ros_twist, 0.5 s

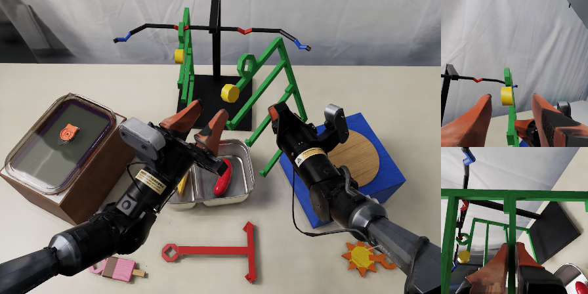R 421 -132 229, 92 31 -26, -13 -37 -92, 8. L 334 -1 349, 80 -57 19, -60 -75 28, 45. Camera -20 -20 849, 50 0 -86, 1 -100 0

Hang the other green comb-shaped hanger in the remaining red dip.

right_twist: {linear: {x: 0.001, y: 0.010, z: -0.004}, angular: {x: 0.00, y: -0.01, z: 0.04}}
right_gripper: {position: 0.000}
left_twist: {linear: {x: 0.000, y: 0.000, z: 0.000}, angular: {x: 0.00, y: 0.00, z: 0.00}}
left_gripper: {position: 0.045}
